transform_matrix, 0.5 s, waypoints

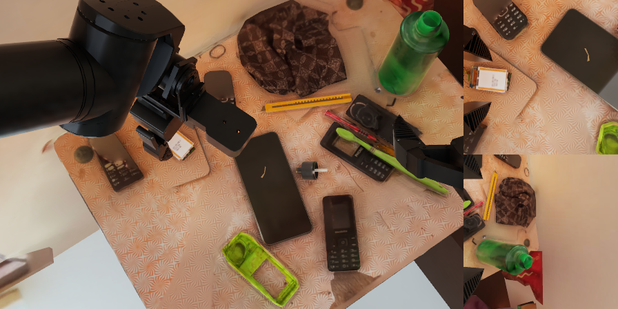R 369 -236 224, 82 9 -57, 13 -99 3, 94. L 460 70 51, 0 0 -100, -68 73 0, 49. Camera 153 52 850, 31 -7 -95, -21 -98 0
right matrix: 0.564 0.129 0.815 0.369 0.099 -0.991 0.089 -0.236 0.820 0.031 -0.572 0.224; gripper: 0.094
left matrix: -0.733 -0.680 -0.004 0.460 -0.680 0.733 -0.002 0.070 0.004 0.001 -1.000 0.051; gripper: 0.049

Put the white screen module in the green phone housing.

left matrix: -0.785 -0.620 -0.004 0.466 -0.620 0.785 -0.002 0.072 0.004 0.001 -1.000 0.050; gripper: 0.047
